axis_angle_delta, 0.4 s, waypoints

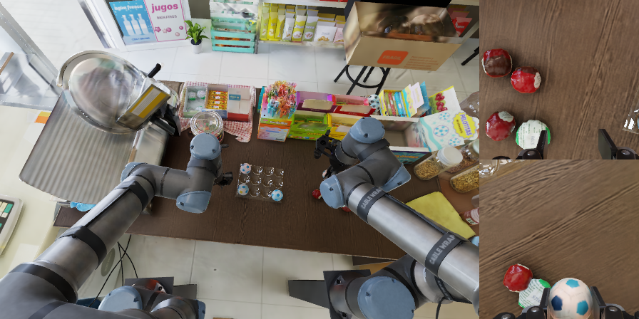R 407 -308 81, 0 0 -100, 85 -53 0, 41. L 371 118 76, 0 1 -100, 10 -99 -1, 52. Camera 67 48 939, 43 -3 -90, -3 -100 2

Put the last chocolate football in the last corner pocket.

right position: 3.7 17.2 0.4; gripper: 3.0
left position: -4.0 4.9 -1.0; rotation: 0.00 -0.02 1.00 17.3; gripper: 5.2
